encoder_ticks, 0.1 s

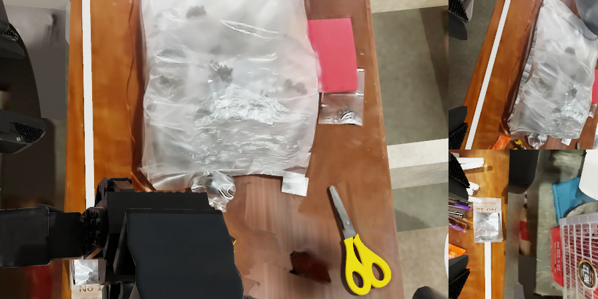R joints -34 -8 77 -103 32 70 65, 283 126 66, -2 32 -95, 98 17 4, 73. L joints -24 48 -34 -98 6 42 -54, 463 227 92, 22 -47 -85, -91 -42 0, 82. Camera 187 -21 917, 27 3 -96, 11 -99 0
1660,1962,2926,882,2412,2841,2783,73,1777,2590,1660,931,2119,2527,1439,82

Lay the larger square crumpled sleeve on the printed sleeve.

1637,1928,2932,814,2424,2879,2819,82,1777,2590,1660,931,2119,2527,1439,82
